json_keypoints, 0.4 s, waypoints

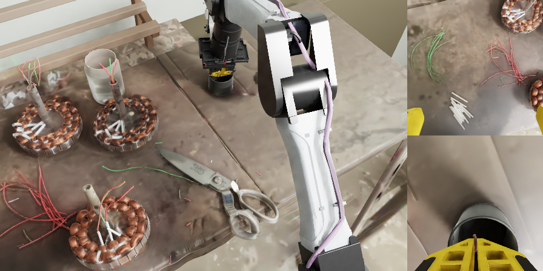R 528 -266 51, 25 -1 -97, -20 -98 -5, 2. L 276 291 307, 48 -2 -88, -2 -100 1, 94. Camera -125 2 702, 58 -21 -78, -33 -94 1
{"right": {"points": [497.5, -265.7, 166.7, 529.8, -255.5, 51.1, 525.4, -277.1, 50.1]}, "left": {"points": [219.4, 292.9, 412.7, 275.4, 233.7, 307.6, 277.5, 348.1, 306.7]}}

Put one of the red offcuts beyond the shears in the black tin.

{"right": {"points": [496.8, -266.1, 167.1, 531.5, -249.6, 52.0, 524.2, -283.8, 50.3]}}
